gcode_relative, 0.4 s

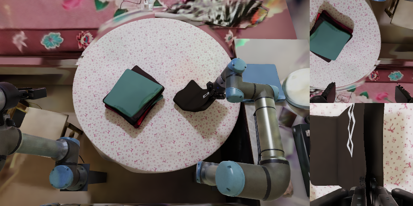R 445 -358 247, -9 12 -99, -71 -70 -2, 9. L 268 393 723, 49 -1 -87, -1 100 -1, 88. Camera -2 0 1355, 34 -2 -94, 0 -100 2

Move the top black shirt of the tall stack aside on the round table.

T1 G91 G1 X-66.1 Y-36.0 Z-67.2 A-9.0 B1.0 C0.8 S0.0
